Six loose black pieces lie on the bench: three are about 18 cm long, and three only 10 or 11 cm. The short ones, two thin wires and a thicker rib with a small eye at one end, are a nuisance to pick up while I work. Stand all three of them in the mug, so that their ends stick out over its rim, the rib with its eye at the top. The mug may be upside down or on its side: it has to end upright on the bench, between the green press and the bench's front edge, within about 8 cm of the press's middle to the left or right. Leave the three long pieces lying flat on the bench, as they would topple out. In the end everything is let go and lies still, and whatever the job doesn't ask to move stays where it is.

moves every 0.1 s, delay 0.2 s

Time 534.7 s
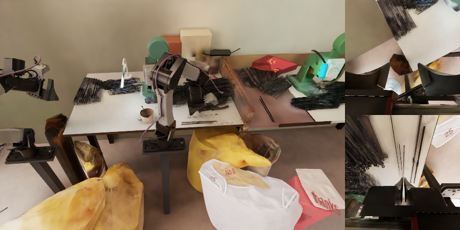C542 R526692464517599502505502400003 L349658458530565570592500461087

R431462493498508525498
R427455496499510526498
R426451496500512527498
R431455494499512526498
R437460492498511525498
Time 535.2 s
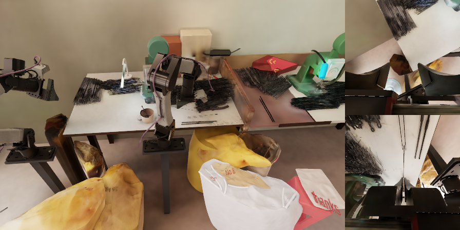C542 R507683466494600501500501400003 L349658458530565570592500461087

R442463492498510523498
R458471492498508517498
R458472493499507517498
R455472494499507518498
R449471494500507520498
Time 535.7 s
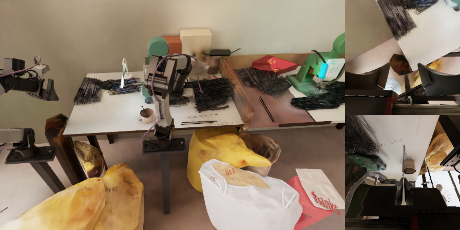C542 R488673467470595504490501401003 L349658458530565570592500461087

R445474492500507521498
R446478490500507522498
R449484489499506521498
R462488494499506517498
R468491497501505515498
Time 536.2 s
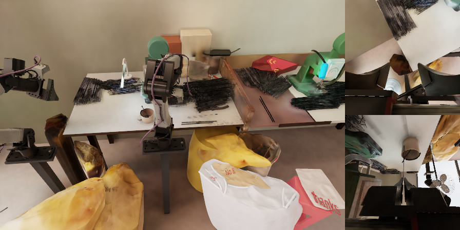C542 R470666466452588507486500401003 L349658458530565570592500461087

R472493497502504513498
R473495496502503512498
R476493497502503511498
R480494498502503510498
R482494497502502509498
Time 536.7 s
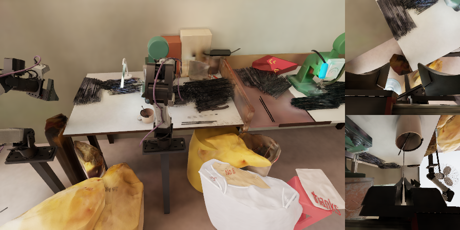C542 R461666466443582509483499401003 L349658458530565570592500461087

R483494496502501509498
R484493495502501508498
R484494495502501508498
R486493495502501507498
R489493495501501507498
